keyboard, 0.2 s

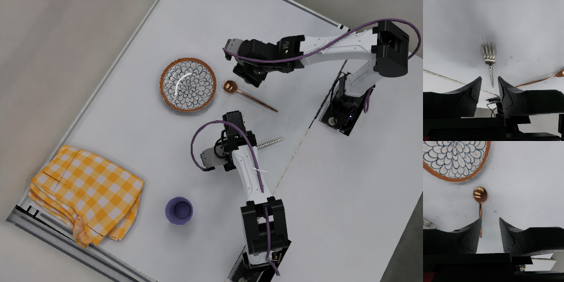R 114 1126 420, -46 87 20, 40 0 92, 42. L 99 1176 170, -2 100 0, -32 -1 95, 43. Camera 1224, -1 98 17, 100 1 0

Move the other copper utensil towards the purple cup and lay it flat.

L> f1 w1 x1
